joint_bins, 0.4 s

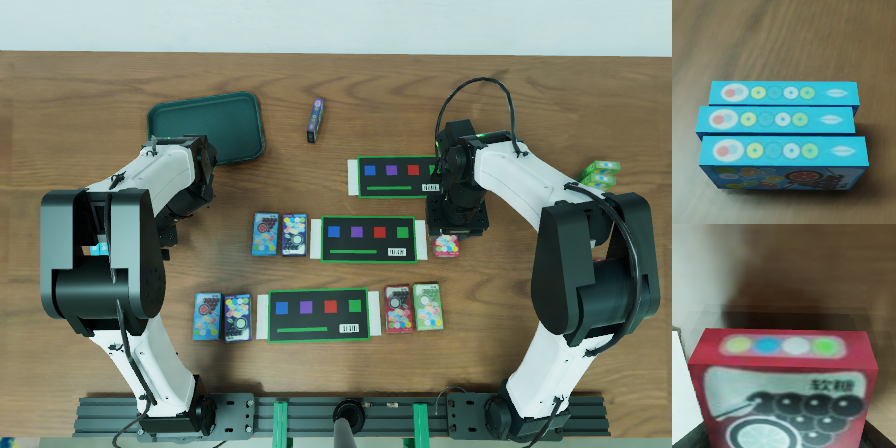R joints 11 117 76 -59 -1 11, 317 -187 22, -17 0 -99, -1 -100 1, 46. L joints 0 119 73 -65 -52 -113, 300 391 79, -21 80 -56, 97 25 0, 89. Camera 65 32 799, 33 -1 -94, 0 -100 1

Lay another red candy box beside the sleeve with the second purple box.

128 131 126 133 128 128 169 128 128 128 128 128 128 255
